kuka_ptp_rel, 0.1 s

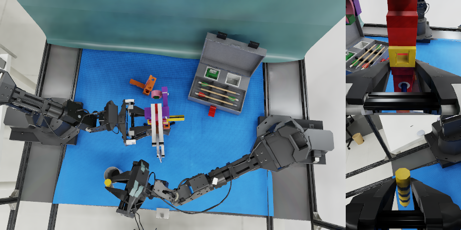R joints 30 28 -21 109 -36 -83, -225 154 292, 8 95 -30, 94 -17 -29, 18. L joints -10 -9 56 -27 -44 18, -9 53 227, 15 -98 -10, -99 -15 0, 30. Camera -195 -21 1047, 25 1 -97, 8 -100 1

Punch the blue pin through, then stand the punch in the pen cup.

R: PTP_REL {A1 -0.72, A2 1.16, A3 0.04, A4 -0.87, A5 1.41, A6 -1.12}
R: GRIP(0.0)
L: GRIP(0.0)
